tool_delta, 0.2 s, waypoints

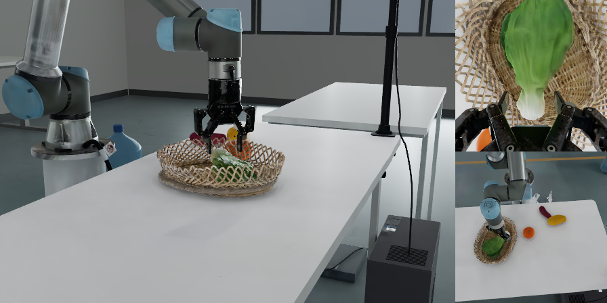R -7 297 1207, 0 100 0, -95 0 -32, 72. Camera 363, 0 24 97, 100 0 0

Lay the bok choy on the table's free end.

R499501508500500501501
